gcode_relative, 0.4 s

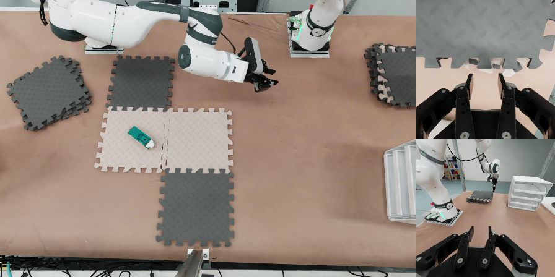R 369 262 260, -12 87 -48, 99 14 0, 42. L 378 1011 98, -1 0 -100, -8 100 0, 42. Camera 872 45 1041, -32 -2 -95, -2 100 -1

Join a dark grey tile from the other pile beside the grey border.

T1 G91 G1 X0.0 Y0.0 Z0.0 A0.0 B0.2 C-0.1 S42.2
T2 G91 G1 X-2.4 Y0.9 Z-12.3
